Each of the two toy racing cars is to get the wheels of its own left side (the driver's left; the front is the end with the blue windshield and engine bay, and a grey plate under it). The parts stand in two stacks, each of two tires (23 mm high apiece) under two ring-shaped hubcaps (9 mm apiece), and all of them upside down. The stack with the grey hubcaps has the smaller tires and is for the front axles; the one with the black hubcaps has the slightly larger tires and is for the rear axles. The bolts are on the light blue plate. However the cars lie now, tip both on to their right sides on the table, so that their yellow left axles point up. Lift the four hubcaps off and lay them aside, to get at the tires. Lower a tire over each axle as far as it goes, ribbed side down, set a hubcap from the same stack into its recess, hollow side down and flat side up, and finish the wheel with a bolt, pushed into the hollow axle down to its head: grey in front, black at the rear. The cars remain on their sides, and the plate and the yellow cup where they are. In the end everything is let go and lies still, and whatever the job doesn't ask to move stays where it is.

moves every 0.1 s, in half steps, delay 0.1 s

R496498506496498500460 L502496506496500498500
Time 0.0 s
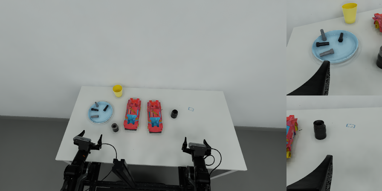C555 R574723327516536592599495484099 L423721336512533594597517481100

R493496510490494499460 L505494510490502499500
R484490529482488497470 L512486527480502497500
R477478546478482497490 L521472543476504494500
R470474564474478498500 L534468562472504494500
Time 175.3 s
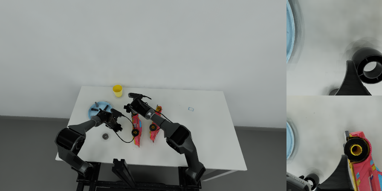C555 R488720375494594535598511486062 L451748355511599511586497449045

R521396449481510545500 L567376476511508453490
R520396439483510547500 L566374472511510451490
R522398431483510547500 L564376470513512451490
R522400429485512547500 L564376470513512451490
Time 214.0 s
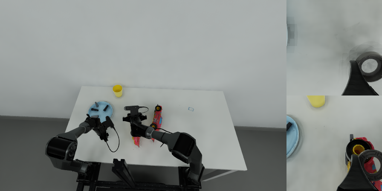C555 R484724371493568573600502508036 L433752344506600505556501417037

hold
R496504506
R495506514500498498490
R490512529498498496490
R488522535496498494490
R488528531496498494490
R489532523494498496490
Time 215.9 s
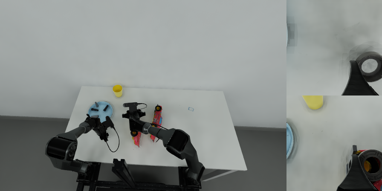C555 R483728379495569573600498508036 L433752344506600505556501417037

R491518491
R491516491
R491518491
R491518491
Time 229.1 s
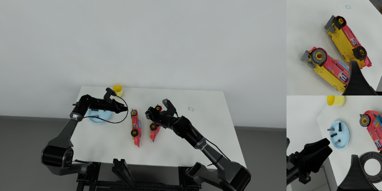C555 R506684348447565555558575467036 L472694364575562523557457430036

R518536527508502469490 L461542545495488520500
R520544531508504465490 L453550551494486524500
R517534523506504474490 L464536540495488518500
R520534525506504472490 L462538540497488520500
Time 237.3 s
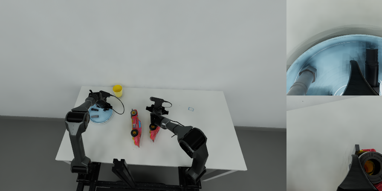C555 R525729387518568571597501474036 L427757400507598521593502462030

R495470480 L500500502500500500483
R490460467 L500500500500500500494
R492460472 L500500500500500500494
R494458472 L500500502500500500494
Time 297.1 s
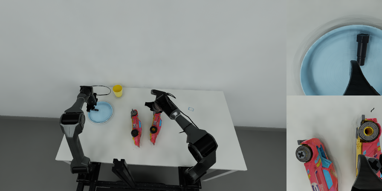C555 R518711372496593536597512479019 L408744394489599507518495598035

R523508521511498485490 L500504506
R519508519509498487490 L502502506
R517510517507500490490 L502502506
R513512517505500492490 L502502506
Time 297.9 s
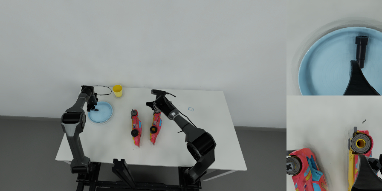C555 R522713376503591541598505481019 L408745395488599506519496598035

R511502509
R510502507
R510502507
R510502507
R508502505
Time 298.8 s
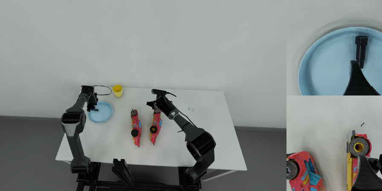C555 R523714377505591542598504480019 L408745395488599506519497598035

hold
R500506504 L498510502
R502510508500500502490 L498522502
R503516514 L496534502
R503516516498500504490 L494542502
R501516516 L494542498
R501514512 L494538496
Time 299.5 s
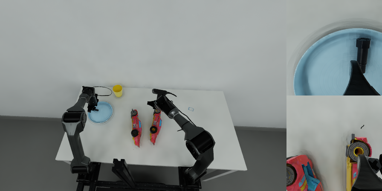C555 R524716380505590542598504480019 L408749396487599506519497598035

R497508508 L494528496
R494506504 L494522496
R494508502 L494522496
R494510502 L496524496
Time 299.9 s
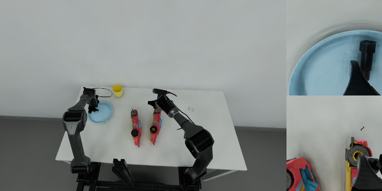C555 R525718381504591542598504480019 L408753396487599506520496598035

R494512502500498504490 L496524496
R494512500 L496518496
R494510498 L496512494
R494506498 L496508494
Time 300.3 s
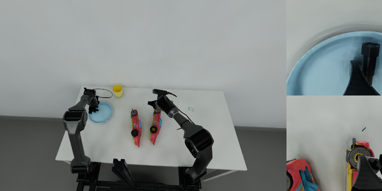C555 R524720382504590543598505481019 L408755396487599506520496598035

R496502498 L496508494
R496500498 L496506494
R496500498 L496506494
R496500498 L498506496
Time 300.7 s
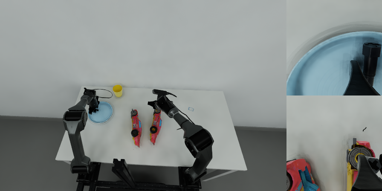C555 R524720382503590543598505481019 L408756396487599506520497598035

R496500498 L496502498
hold
hold
hold
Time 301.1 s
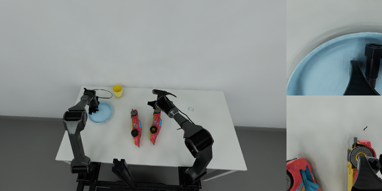C555 R524720382503591542598506481019 L408756395487599506520497598035

hold
hold
L500500500500498500471
R500500500 L500500500500498500471
R498502500 L502500500500498500483
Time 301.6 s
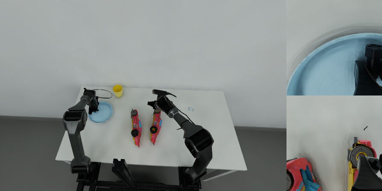C555 R524720382503591542598506481019 L408756395487599506519497598018

R498504500 L500500500500500500494
R498508500 L500500500500500500494
R498510500 L502500500500500500494
R498514500
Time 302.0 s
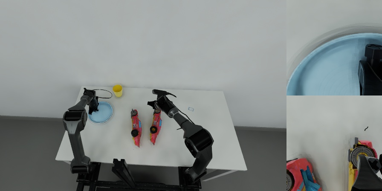C555 R524720382502590543598506481019 L408756395487599506519497598013

R500520500
R500514500
R500516498
R500516498
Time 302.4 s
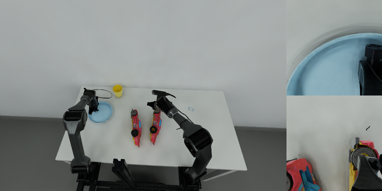C555 R523723382502591542598507482019 L408756395487599506519497598013

R500520500
R502518500
R502518498
R502518498
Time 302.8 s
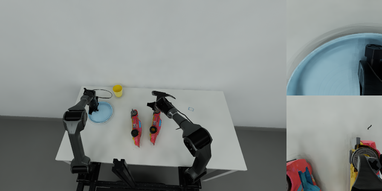C555 R523725382501591542598507481019 L408756395487599506519497598013

R502520498
R500516500
R500516500
R500518500
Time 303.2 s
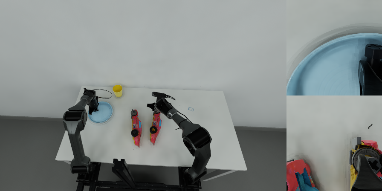C555 R523727382501591542598507481019 L408756395487599506519497598013

R500520498
R500516498
R498514498
R498512500
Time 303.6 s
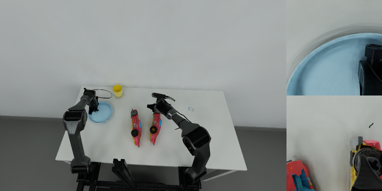C555 R523730382502591542598507481019 L408756395487599506519497598013

R500510500
R500506498
R500506498
R500506498
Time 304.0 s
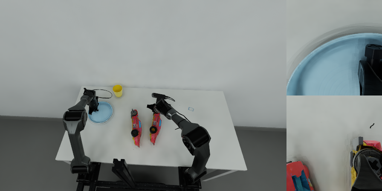C555 R523731382501591542598507481019 L408756395487599506519497598013

R500506498
R500506498
R502506498
R502506498
R502506498
R502504496
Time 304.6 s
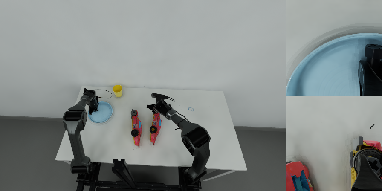C555 R523731382502590543598507481019 L408756395487599506519497598013

R502504498
R502504498
R502504498
R502504498
R500500500
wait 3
R500500500500500500514 L500478500
R500500500500500500511 L500454500
R500500500500500500507 L510450497502506504490
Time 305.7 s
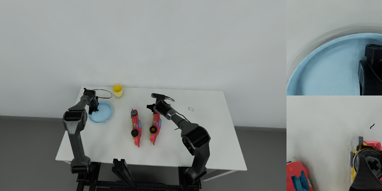C555 R523731382502590543598506481026 L407756395487599505519497598013

R500496500 L520450497506512506490
R500488498 L538448492513522513490
R500480496 L555448483515532517490
R498462492 L565446478519538521490
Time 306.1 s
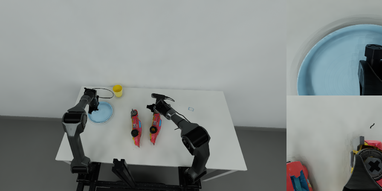C555 R523731382502590543598506481029 L410750393483598508525497597013

R495444488502498502500 L567442480521540523490
R481432483502490506508 L565442480523540523490
R467428480503484512508 L565442478523540523490
R454434477501476516500 L563442478523540521490
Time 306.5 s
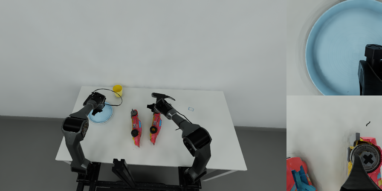C555 R523728381504591541598504482033 L419743388475595519544493589013

R450438473501474516500 L563444476523540521490
R448440471501472516500 L563444474523540519490
R446440471501472516500 L562446472523542519490
R448440471501470518500 L562446472523542519490
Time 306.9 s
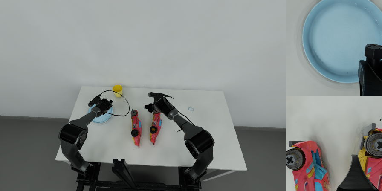C555 R516721376491592538599512496037 L430735383470588538567491574013

R448440471501470518500 L560448472523542519490
R450440471501470518500 L560450470523540519490
R450440469503472518500 L558450468523540519490
R450440469503472518500 L558452468523540517490
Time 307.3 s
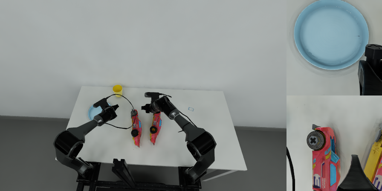C555 R509715372479592534598519510037 L440728377472579554583492555013

R450440469503470518500 L556452466523540517490
R450440469503470518500 L554454465525540518490
R452440467503470520500 L552454465525540518490
R452440465501470520500 L548454465525538518490
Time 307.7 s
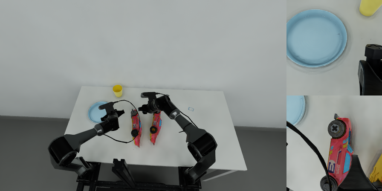C555 R502710367467590528593526524037 L450722371480570569595495532013

R454440465501470520500 L546454465525538518490
R454440465503470520500 L546454463525536518490
R456442465503472520500 L546456463525536518490
R456444465503472520500 L546458461525536518490
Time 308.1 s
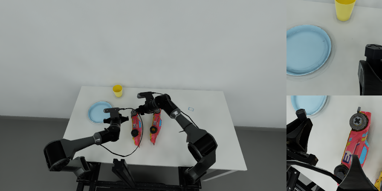C555 R495705362456588521586534537037 L458717365491559580600502509013

R456442465503472520500 L544458461527536516490
R458444465503470520500 L544458459527536516490
R458446465503470518500 L544458461527536514490
R468458474503478514500 L528468474521524511490
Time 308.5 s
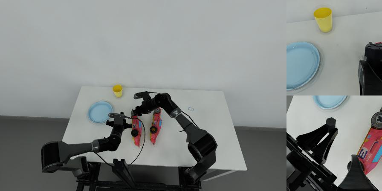C555 R489699358447583513577542549037 L467712358505549587598512487013

R472464476501482514500 L523470477519520509490
R475468478501484512500 L521472479517518509490
R475468480503484512500 L521472477516518507490
R479470483503486510500 L515476485514514505490
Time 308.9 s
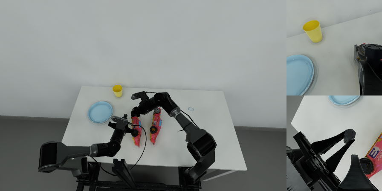C555 R486696354442581507570546555037 L472710354515542589595519475013

R477480487503488510500 L509478489512510505490
R477486489502492508500 L507480492510508503490
R475490492502492508500 L505480492510506503490
R478488493502494508500 L503482492510504503490
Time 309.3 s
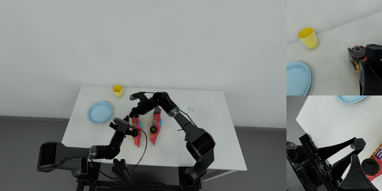C555 R483696353440580504566547558037 L474708352521539590592523469013

R478490495504496508500 L500484496508502501490
R478490499504498508500 L496484500506500502490
R480492501504500508500 L496486502
R484490501504500508500 L496486502
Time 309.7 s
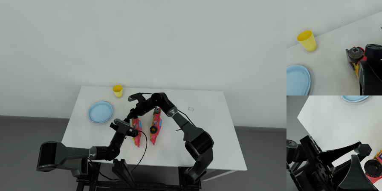C555 R481697352439579502565548559037 L475708351523537590591525467013

R488488501504500506500 L496486502
R490484501504500506500 L496488500
R492484500504500506500 L498490500
R492482500504500506500 L500494500
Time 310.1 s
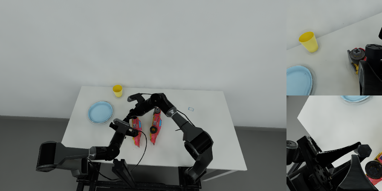C555 R480698352439579502564548559037 L475707351522536591591526468013

R492482500504500506500
R494484500504500506500
R494484500504500506500
R496486500
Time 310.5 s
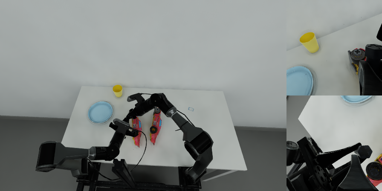C555 R479697352438578502564549559037 L474707351522536591591526468013

R500490500
R500494500
hold
hold
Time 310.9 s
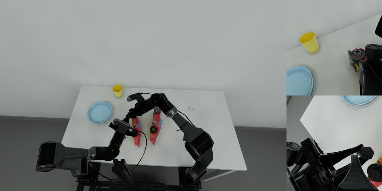C555 R479696352437578503563549560037 L474707351522536591591526468013

hold
R494508500
R488514501
R486518501
R490518501
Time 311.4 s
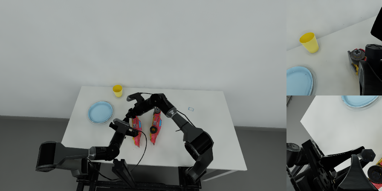C555 R478696352436577505563549561037 L475706351522536591591526468013

R490524501494498498500
R490528501494498498500
R488530501494498498500
R488528501
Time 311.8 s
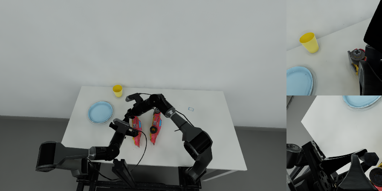C555 R476697352436576504562549561037 L475706351522536591591526468013

R490526501
R494524500
R498522500
R500520500
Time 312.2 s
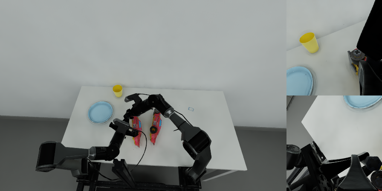C555 R475698353435576503562550561037 L475706351522536591591526468013

R500518500
R500518500
R500518500
R500514498496500496472
R500510500498500498472
